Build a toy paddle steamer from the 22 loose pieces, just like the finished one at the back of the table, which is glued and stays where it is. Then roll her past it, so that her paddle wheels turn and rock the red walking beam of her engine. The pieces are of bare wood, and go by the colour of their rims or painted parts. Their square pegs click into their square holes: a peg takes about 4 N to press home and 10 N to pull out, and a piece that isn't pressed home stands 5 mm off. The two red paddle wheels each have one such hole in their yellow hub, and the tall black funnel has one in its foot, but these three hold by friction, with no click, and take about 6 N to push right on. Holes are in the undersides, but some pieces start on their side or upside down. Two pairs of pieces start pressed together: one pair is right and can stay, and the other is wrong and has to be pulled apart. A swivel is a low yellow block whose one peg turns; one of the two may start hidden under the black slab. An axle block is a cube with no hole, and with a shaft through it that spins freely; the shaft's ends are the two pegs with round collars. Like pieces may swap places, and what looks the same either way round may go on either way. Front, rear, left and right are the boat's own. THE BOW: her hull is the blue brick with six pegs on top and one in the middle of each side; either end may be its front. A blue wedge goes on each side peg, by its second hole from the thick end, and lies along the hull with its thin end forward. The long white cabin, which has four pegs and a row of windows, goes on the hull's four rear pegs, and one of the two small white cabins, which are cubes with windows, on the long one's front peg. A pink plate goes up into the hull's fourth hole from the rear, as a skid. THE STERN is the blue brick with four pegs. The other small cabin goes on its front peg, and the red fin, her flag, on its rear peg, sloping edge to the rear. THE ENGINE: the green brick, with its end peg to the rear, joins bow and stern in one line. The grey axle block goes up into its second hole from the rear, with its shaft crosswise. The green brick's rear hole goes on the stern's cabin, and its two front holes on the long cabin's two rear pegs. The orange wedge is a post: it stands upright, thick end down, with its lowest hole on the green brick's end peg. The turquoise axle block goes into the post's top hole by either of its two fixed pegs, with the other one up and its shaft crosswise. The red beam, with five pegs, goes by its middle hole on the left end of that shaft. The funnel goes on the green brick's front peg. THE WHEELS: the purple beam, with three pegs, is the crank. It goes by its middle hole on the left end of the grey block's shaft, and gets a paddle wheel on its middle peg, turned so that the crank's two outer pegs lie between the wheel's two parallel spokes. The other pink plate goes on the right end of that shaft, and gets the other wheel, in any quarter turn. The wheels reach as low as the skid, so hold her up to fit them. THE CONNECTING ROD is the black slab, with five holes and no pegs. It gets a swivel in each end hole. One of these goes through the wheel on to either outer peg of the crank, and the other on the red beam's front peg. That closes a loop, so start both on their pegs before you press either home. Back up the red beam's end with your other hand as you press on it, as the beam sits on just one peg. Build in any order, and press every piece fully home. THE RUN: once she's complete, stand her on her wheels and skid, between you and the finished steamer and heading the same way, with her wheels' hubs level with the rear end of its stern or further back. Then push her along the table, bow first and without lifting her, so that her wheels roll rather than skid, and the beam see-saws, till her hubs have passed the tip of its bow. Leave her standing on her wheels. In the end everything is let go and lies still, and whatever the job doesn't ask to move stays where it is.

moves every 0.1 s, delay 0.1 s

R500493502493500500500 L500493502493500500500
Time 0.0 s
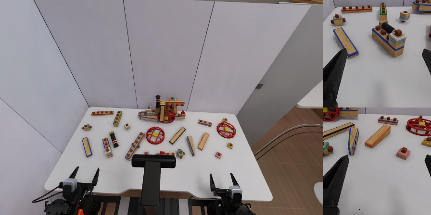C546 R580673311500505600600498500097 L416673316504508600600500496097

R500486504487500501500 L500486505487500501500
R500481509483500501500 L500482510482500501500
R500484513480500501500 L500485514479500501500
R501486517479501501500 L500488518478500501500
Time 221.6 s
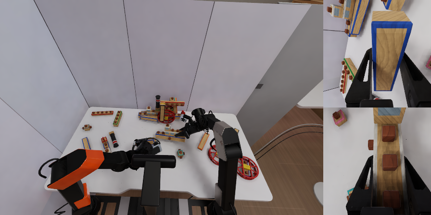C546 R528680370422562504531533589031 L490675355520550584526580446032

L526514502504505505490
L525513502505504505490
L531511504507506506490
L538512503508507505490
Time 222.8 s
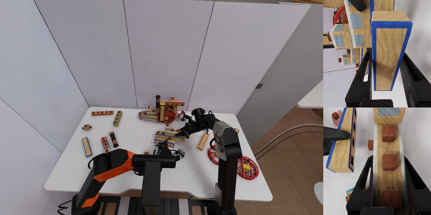C546 R528680371422562504531533589031 L515684359528537589507591460032

L506504505
L504503507
L503502508501500500490
L502501507
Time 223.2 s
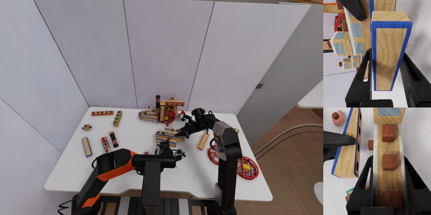C546 R528680371422562504531533589031 L518685361529535589507592461032

L501501504
hold
hold
hold
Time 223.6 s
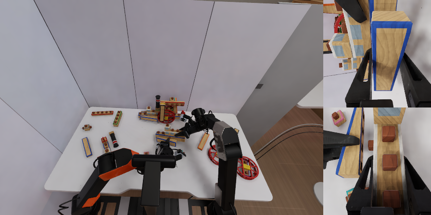C546 R528680371422562504531533589031 L518685362529535589507592461032

hold
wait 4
L500500501
L500501503500500499490
L500501505
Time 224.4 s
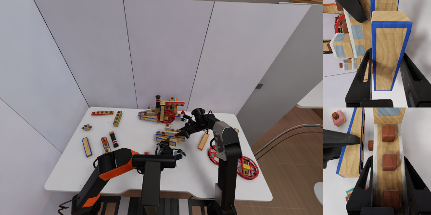C546 R528680371422562504531533589031 L518685362529535589508592461032

L499502505500500498490
L500501503
hold
hold
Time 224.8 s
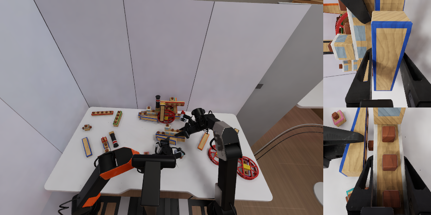C546 R528680371422562504531533589031 L518684364530534589510592462032

hold
L500502500
L500502501
L501502503
L501502505
L502502506
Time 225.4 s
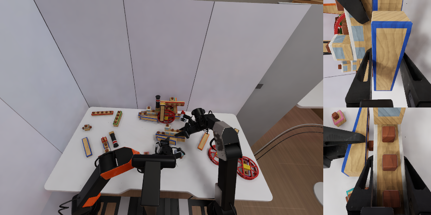C546 R528680371422562504531533589031 L518685364530534589510592461032

L502502506
L501501504
hold
hold
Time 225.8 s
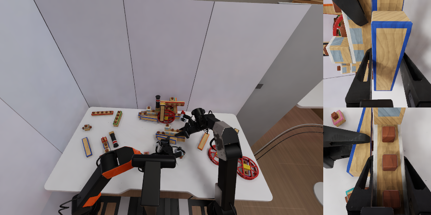C546 R528680371422562504531533589031 L519686366530534589510592461032

hold
R499499497 L500500504
R498499496499499501490 L499502506
R497498494498499501490 L499503507500499500490
R495498491497499501490 L498503508
R494498489496498502490 L497504510500498501490
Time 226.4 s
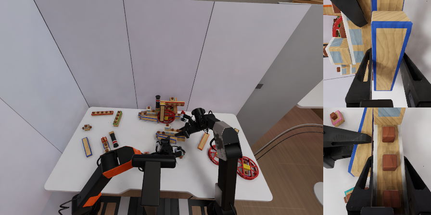C546 R528680371422562505531532589031 L519686367531534589509592461032

R493497488496497502490 L496504510
R492496487496497503490 L495503509
R491497485495497503490 L495503508
R491497485496497503490 L495503508
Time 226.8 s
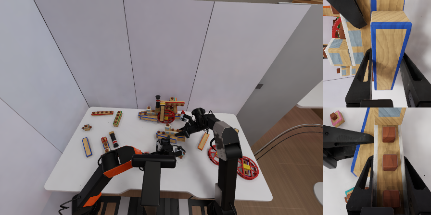C546 R528680371422562505532533589031 L520687367531535589509592461031

R491496485496497503490 L495503508
R490495485496496503490 L495502508
R490495485496496503490 L494501508500497500490
R492496488497497502490 L495500505
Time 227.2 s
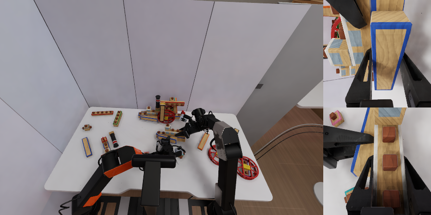C546 R528681371422562505532533589031 L520687367531535589509592461031

R494497491498498502490 L496500503
R495497493498498501490 L497499501501499500490
R496498496499498501490 L498498499
R498499498500499500490 L498498497
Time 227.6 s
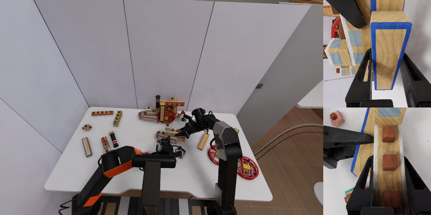C546 R528680371422562505532533589031 L519687367530535589509592461032

R499501500 L499497495
R500501500 L500498495
L500499497
L500498497
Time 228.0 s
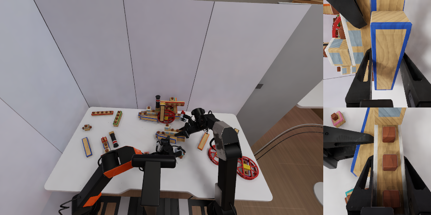C546 R528680371421562504531533589031 L519687367529534589509592462032

L500498497
L500498497
L500498497
L500499498
hold
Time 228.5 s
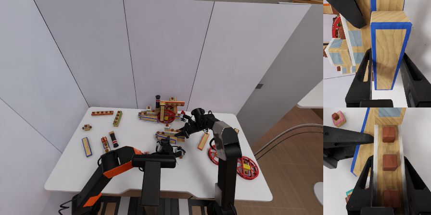C546 R528680371421561504530534589031 L519687367529534589509592462032

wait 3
L500500500
L500500500500500500514
L500500500500500500508
L500500500500500500507
hold
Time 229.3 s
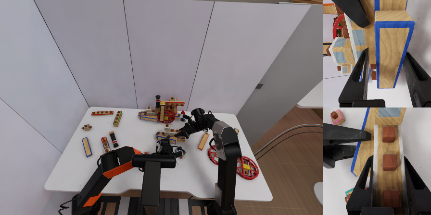C546 R528681371422562504531534589031 L519686366529534589509592462040

R499498500 L500502501
R499498500 L500502501
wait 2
L495496490
L492492479
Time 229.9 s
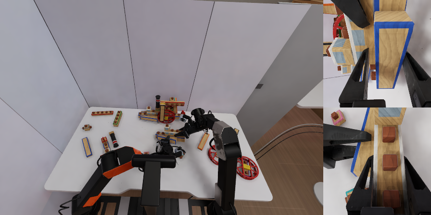C546 R528681371422562504531534589031 L518686366529534589509592462040

L482489488497497499500
L474486505494494496500
L473487514495493496500
R503499505501503498490 L472491520496493497519
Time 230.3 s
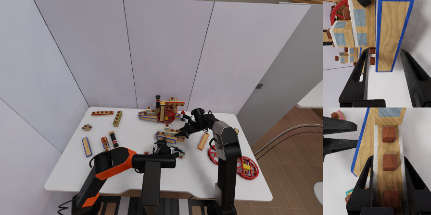C546 R528681371422562504531534589031 L511684365524539589514589458040

R507499510502507497490 L471496522495492496519
R509498514503508496490 L467498526493490496511
R507498509503505498490 L477498519495494498500
R512493503503507497490 L477495518496494497500
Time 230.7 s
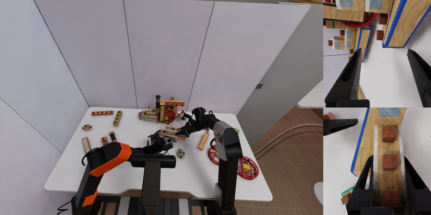C546 R530680374424565511538531587031 L501683372517545588521585453058

R519489499503511496490 L471498518495492496500
R524484497504512495490 L464498522494490496500
R516485498504508497490 L475497516496493497500
R513488497504508497490 L475497514496492496500
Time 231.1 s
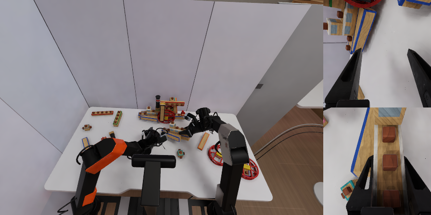C546 R537677374430568522551527582031 L490684379510550586530581449058

R514492496504511495490 L470499514495491495500
R517490493504512495490 L462499518494490495500
R511490496504508497490 L473497513496493497500
R511491495504508497490 L473497510496492497500
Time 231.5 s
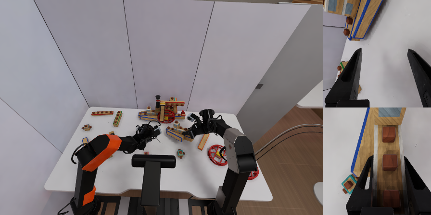C546 R541675372437571532563522575031 L480684384504556583540575448058

R512494494504511496490 L469499509495491495500
R513493491504513495490 L462499512494489495500
R514490489505513496490 L459498511494488494500
R514489486506513496490 L460498509494487494500
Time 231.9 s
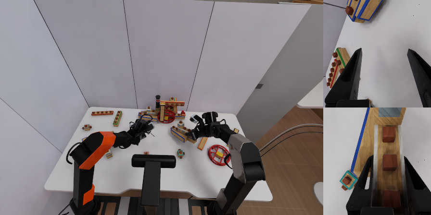C546 R547674369448573543576516563031 L468685387498562578552568447058

R514490486506512496490 L462498507495488495500
R517486482506512496490 L464498505495489494500
R523483479505513496490 L463499503495488493500
R524482479505512496490 L464499503495488494500
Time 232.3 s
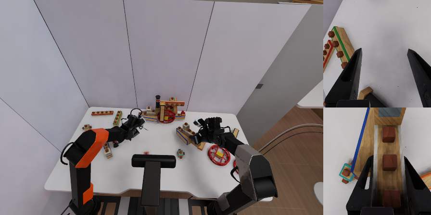C546 R553672363459574553585510551031 L456685389492568573563560451058

R524480479505510497490 L467498501496489495500
R527479478505510498490 L468499499496489495500
R529478478505510498490 L468499498496489494500
R521483485504507498490 L477498499497493496500
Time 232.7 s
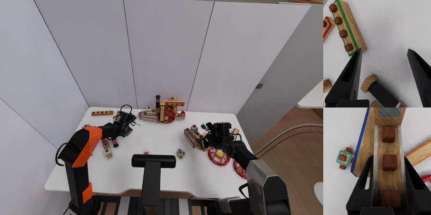C546 R563666353469573561592506539031 L443686389487574566575551459058

R521483485503506498490 L477498498497492496500
R524481483503507498490 L475499495497491495500
R529478481504508497490 L470500495496489495500
R520482487504505498490 L478499496497492496500
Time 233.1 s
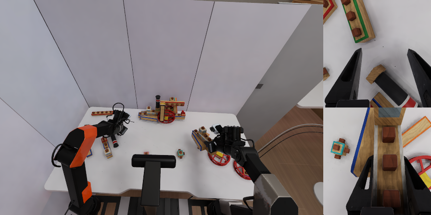C546 R570661348475573563594504532031 L436686388484577562582545464058

R520482486503506498490 L479499495497492496500
R523482483502506498490 L478499493497490495500
R528478480503507498490 L473499492497489494500
R520483487503506498490 L481498495498493496500
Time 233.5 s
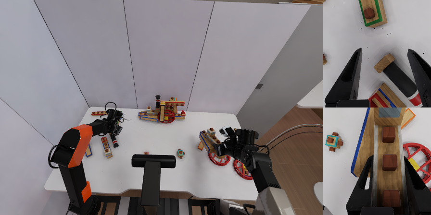C546 R578655341480573566596502527031 L427686385482581556588539473058

R511491495502504498490 L475498491497489495500
R503498500 L469500487496485492500
R502500501 L474499490497489495500
R502499501 L475498488497489495500
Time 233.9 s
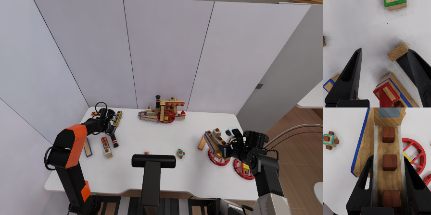C546 R581652338483572568597501523031 L418687382481585550594531485058

R502500501 L473499484496485492500
R502499501 L466499480496481491500
R502500501 L467498479497482491500
R502499501 L470498477496482491500
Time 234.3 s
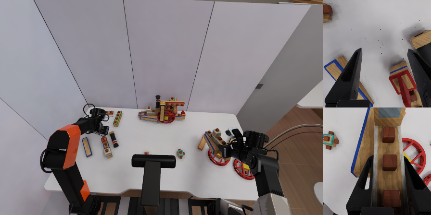C546 R581652338484572568597500523031 L407687375481589541598518505058

L471498476496481492500
L473499475496482492500
L476498476497482492500
L484498484499488495500
